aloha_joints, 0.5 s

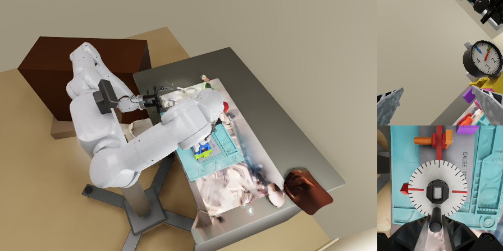R joints 40 -78 -58 -96 79 33 41, 407 -79 174, 0 0 -100, 100 -1 0, 13. L joints 60 -10 4 -117 5 -22 66, 363 192 205, 87 -43 24, -19 -75 -64, 82. Camera 68 -577 1118, 26 51 -82, 89 -45 0
[1.053, -0.175, 0.061, -2.043, 0.086, -0.382, 1.144, 0.99, 0.700, -1.359, -1.006, -1.670, 1.381, 0.578, 0.723, 0.15]

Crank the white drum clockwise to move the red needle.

[1.053, -0.175, 0.061, -2.043, 0.086, -0.382, 1.144, 1.00, 0.703, -1.357, -1.005, -1.677, 1.383, 0.580, 0.720, 0.39]
